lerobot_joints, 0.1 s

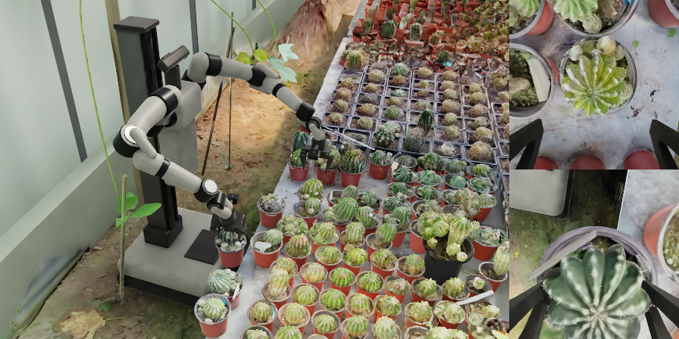R joints -53 83 -74 -112 1 0 -53, 323 -282 150, -5 26 -96, 98 20 1, 74. L joints -60 40 -60 -82 5 26 -66, 523 157 193, 1 -26 -96, -100 -4 0, 89. Camera 846 -1447 1299, -29 77 -56, 94 35 0
{"right_j1.pos": -53.0, "right_j2.pos": 83.5, "right_j3.pos": -74.2, "right_j4.pos": -111.6, "right_j5.pos": 1.2, "right_j6.pos": -0.2, "right_j7.pos": -52.8, "right_grip.pos": 82, "left_j1.pos": -59.6, "left_j2.pos": 39.9, "left_j3.pos": -60.1, "left_j4.pos": -82.0, "left_j5.pos": 5.5, "left_j6.pos": 26.5, "left_j7.pos": -65.9, "left_grip.pos": 99}

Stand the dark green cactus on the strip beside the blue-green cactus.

{"right_j1.pos": -50.6, "right_j2.pos": 79.4, "right_j3.pos": -68.7, "right_j4.pos": -101.2, "right_j5.pos": 3.3, "right_j6.pos": -3.8, "right_j7.pos": -56.6, "right_grip.pos": 57, "left_j1.pos": -59.0, "left_j2.pos": 37.8, "left_j3.pos": -60.4, "left_j4.pos": -81.0, "left_j5.pos": 4.6, "left_j6.pos": 27.7, "left_j7.pos": -65.4, "left_grip.pos": 100}
